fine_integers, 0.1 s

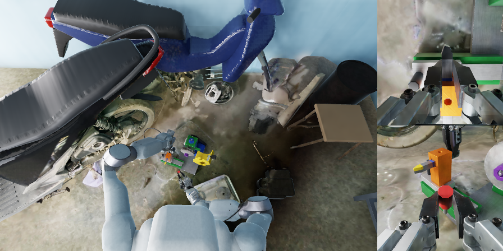R 400 56 141, 81 51 -31, 53 -85 0, 16. L 552 122 124, 13 -5 -99, -34 -94 0, 12. Camera 58 -6 1557, 44 0 -90, 2 -100 1
39954,5609,14070,-22177,-6390,-16129,1583,55187,12236,12358,30612,-5431,2169,1192

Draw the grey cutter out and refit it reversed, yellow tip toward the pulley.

40008,5496,14101,-22207,-6391,-16120,0,55359,12209,12433,30611,-5387,2124,0
